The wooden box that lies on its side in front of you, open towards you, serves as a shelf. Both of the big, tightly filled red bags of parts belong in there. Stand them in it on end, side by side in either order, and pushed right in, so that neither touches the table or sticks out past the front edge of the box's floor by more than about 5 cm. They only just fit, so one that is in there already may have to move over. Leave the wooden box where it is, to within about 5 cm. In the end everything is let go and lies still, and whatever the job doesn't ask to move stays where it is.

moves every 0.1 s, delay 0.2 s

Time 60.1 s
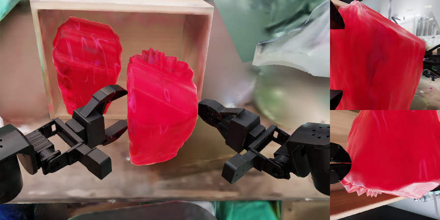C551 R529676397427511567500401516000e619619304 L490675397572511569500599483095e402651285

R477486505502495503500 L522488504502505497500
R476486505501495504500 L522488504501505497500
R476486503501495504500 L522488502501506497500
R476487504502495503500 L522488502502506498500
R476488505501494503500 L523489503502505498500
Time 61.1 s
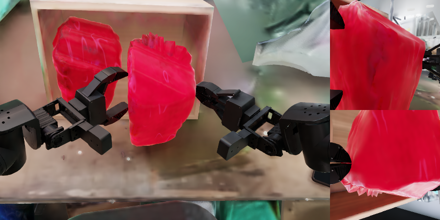C551 R529676411428511568500401516000e611620312 L490675411572511568500599483095e414647296

R476492502501494503500 L525492501501505497500
R475496501501495503500 L524496500501505497500
R475498502501495504500 L524497501501505498500
R475494498501494504500 L524493497501506498500
R476495494501495503500 L524495494501505498500
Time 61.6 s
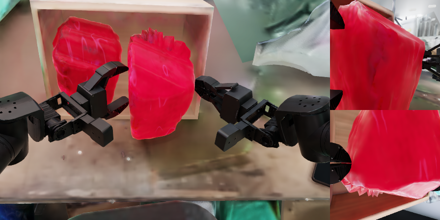C551 R528678417428511569500401516000e607621316 L490677417572511568501599483095e424644301

R477499491500495503500 L523499492501505498500
R482501492500495503500 L518500492501504498500
R486499493500496502500 L513499493500504499500
R487498493500497501500 L512498493500503499500
R492498495 L507497496e498499500
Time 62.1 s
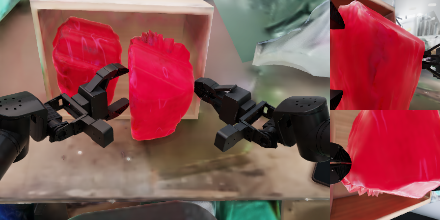C551 R529680419428511568500401516000e605623318 L490680418573511568501599483095e431643304

R498498498500498501500 L503497497500502499500e499499500
R503498501500500501500 L499497500501501501500e496499500
R502497502 L498496501e493501498
R505497501 L496496501e493501498
R509496501 L492498500e492501498
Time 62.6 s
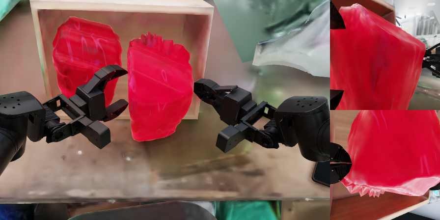C551 R529681418427511567500401516000e605623317 L488680418573511567500599483095e431642305

R510494496501501500528 L490500495e468508489
R511493492501501499528 L493501489e453513482
R509494489500500500523 L496494487e459514480
R509495489500500500509 L500494485
R509495489 L498498485
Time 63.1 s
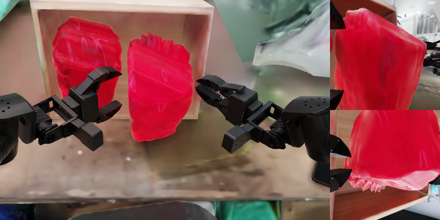C551 R532678416427510567501401515022e608622315 L485680415573512567499599484095e423643302

R509494489 L497499485
R509494489 L498499486
R508495490 L497499487
R507496491499501500540 L498500488
R507496492500501500540 L498501489
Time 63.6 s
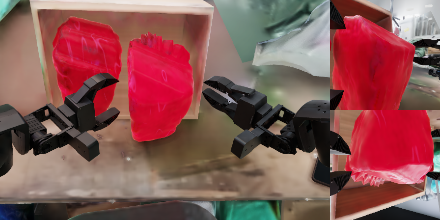C551 R535674410427510567501401515028e614619310 L484679408573511567500599484095e411646295

R507496492500501500540 L499501490
R507497493500501500539 L499501491
R506497494500500500528 L499501491
R506498494500500500517 L499501492
R505498495500501500506 L499501493
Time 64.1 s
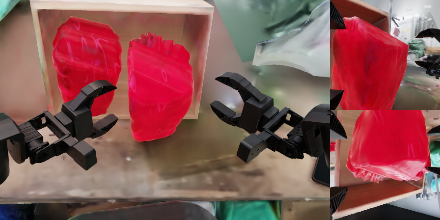C551 R538672407427510568501401515083e618618306 L483680403573511567500599484095e406648290

R505499495 L499501494
R504499496 L498501495
R505499497 L498501495
R505499497 L499501496
R505499497 L499501496
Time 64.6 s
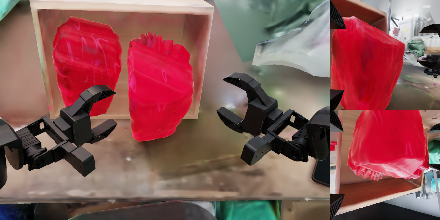C551 R539670404427509568501401515095e620617303 L483680400573511567500599484095e403648288

R504500497 L499500496
R504500497 L499500497
R504501498 L499501497
R504500498 L499501497
R504500498 L499501497
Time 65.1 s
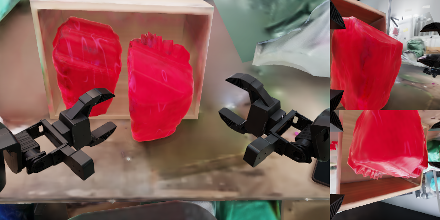C551 R540669403427509568501401515095e621617301 L483680398573511567500599484095e402649286

R504500498 L499500497
R503501497 L499500498
R504501498 L499500498
R504500498 L499500497
R504500498 L498500497
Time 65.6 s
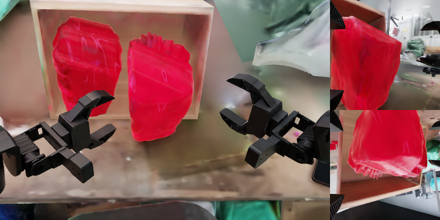C551 R541669402427509568501401515095e622616300 L482681397573511567500599484095e401649285

R503500498 L499500497
R503500498 L499500498
R503501499
R503502500
R503502500
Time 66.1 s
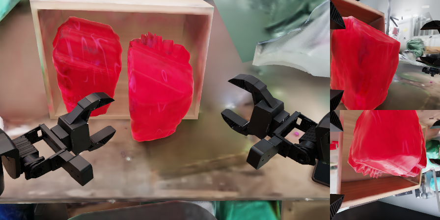C551 R541668401427509568501401515095e622616299 L482681395573511567500599484095e400649284

R503502500
R503501500
R502501500
hold
hold
hold
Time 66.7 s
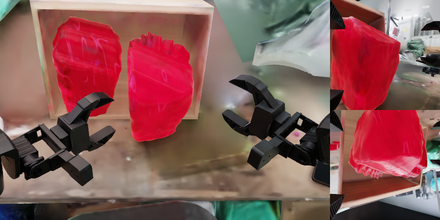C551 R542668401427510568501401515095e622616298 L482681395573511567500599484095e399649283

L500506492499496501477
L500512485499492503477
L506516477499492503460
L509514478499492502468
L520515481498492502460
L530517485498491502470
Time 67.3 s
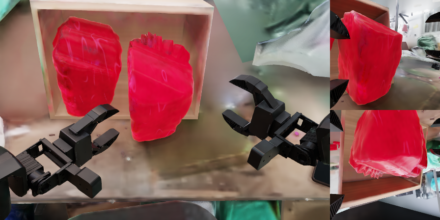C551 R542668401427510568501401515095e622616298 L482685391564514575498599483063e397652277

L528512488499494501481
L529511491499496501478
L530511497499494502483
L539512494499495501488
L538512498499495501483
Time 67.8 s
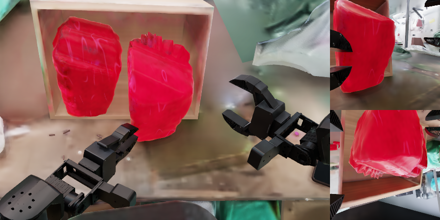C551 R542668401427510568501401515095e622616298 L493692387552518584496598481021e403660275

L536514503499494502486
L527511504499495502493
L512507512
L500504524
L495499531
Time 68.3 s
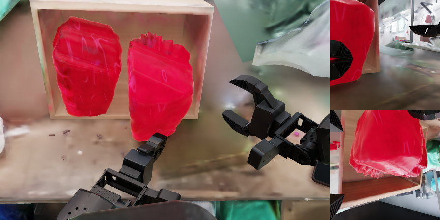C551 R542668401427510568501401515095e622616298 L509697388544520588496598479000e419667281

L497498531
L497498530
L494496528
L494496523
L496496515
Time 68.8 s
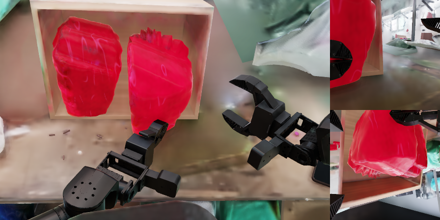C551 R542668401427510568501401515095e622616298 L509698400544521587495598478000e424665287

L496496513
L496497513
L496496513
L496496512
L496496511
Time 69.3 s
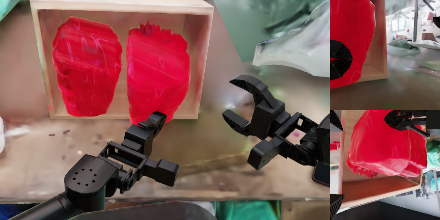C551 R542668401427510568501401515095e622616298 L508698406544521587495598479000e427663290

L496497511
L496497512
L496496509
L494495508
L495495506
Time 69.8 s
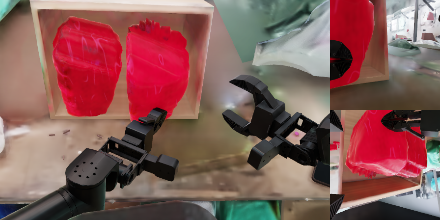C551 R542668401427510568501401515095e622616298 L508699409545521587495598478000e429662291

L495495506
L495495506
L495495506
L495495506
L495495506
L495495506
L495495498
L495495490
L494483475501499500521
L494473461500500500521
L496466455500501499540
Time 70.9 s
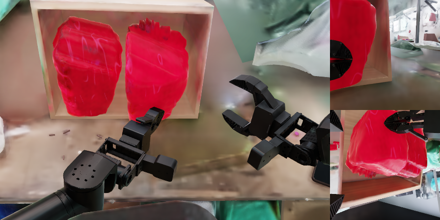C551 R542668401427510568501401515095e622616298 L506696407542521588495598479001e426662289

L496466454500502499540
L495465454500502499540
L494465455500501499540
L499479472500501499540
L503495489500501499530
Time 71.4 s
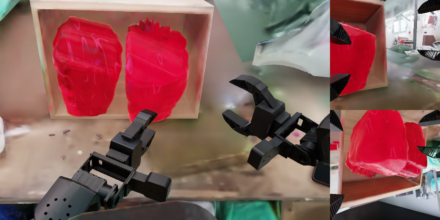C551 R542668401427510568501401515095e622616298 L501680386542521588495598479058e410662281

L501502498500500500518
L501502499500500500507
hold
hold
hold
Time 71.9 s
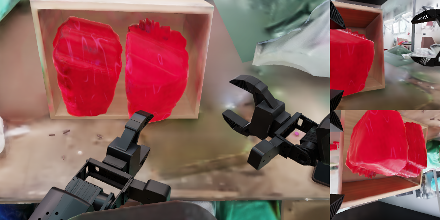C551 R542668401427510568501401515095e622616298 L501676381543521588496598479095e407662278

hold
hold
hold
hold
hold
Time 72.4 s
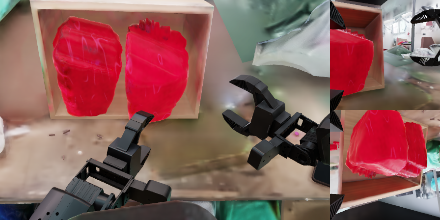C551 R542668401427510568501401515095e622616298 L502676381543520588496598479095e407662278

hold
hold
hold
hold
hold
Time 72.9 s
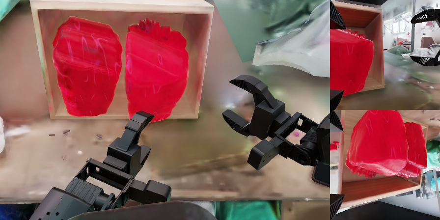C551 R542668401427510568501401515095e622616298 L502676381543521588496598479095e407662278

hold
hold
hold
hold
hold
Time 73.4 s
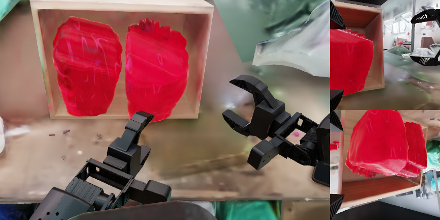C551 R542668401427510568501401515095e622616298 L502676381543521588496598479095e407662278

done
